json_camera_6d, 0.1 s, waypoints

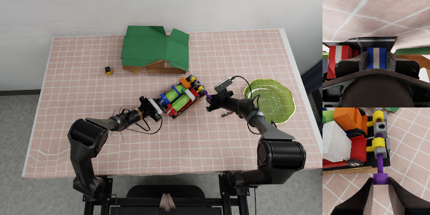R 236 -43 927, -37 -19 91, 81 -55 21, 21. L -3 -19 952, 73 -35 59, -59 -75 29, 32. Camera 915, -2 -37 -93
{"right": {"position": [0.236, -0.043, 0.927], "rotation": [-0.461, -0.814, -0.352, 0.808, -0.549, 0.212], "gripper": 0.021}, "left": {"position": [-0.003, -0.019, 0.952], "rotation": [-0.338, 0.563, 0.754, -0.594, -0.749, 0.294], "gripper": 0.032}}

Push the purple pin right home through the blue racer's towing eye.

{"right": {"position": [0.225, -0.062, 0.932], "rotation": [-0.459, -0.813, -0.358, 0.810, -0.548, 0.208], "gripper": 0.000}, "left": {"position": [-0.003, -0.018, 0.951], "rotation": [-0.343, 0.558, 0.755, -0.592, -0.753, 0.287], "gripper": 0.000}}
